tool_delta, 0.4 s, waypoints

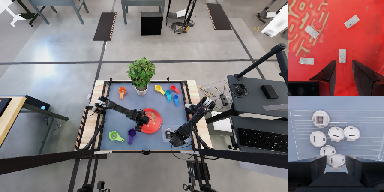R 275 974 62, 1 100 -7, 100 -1 2, 33. L -14 995 181, 29 95 -7, -24 1 -97, 19. Camera 1035, 0 90 43, 100 0 0

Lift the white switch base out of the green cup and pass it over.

R501502520499500501467 L491511480500498503501
